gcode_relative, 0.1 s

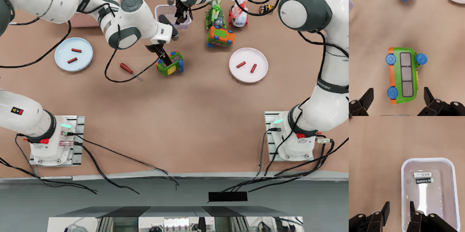R 518 -37 97, -2 29 -96, 100 3 -1, 40. L 308 32 99, 3 -23 -97, -85 -52 10, 89. Camera -242 -14 1030, 28 0 -96, -2 -100 -1

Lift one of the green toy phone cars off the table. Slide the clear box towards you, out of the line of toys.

T1 G91 G1 X-0.4 Y2.0 Z-7.5 A0.0 B0.0 C0.0 S40.3
T2 G91 G1 X0.1 Y-2.2 Z-8.4 A0.2 B0.1 C0.0 S89.0
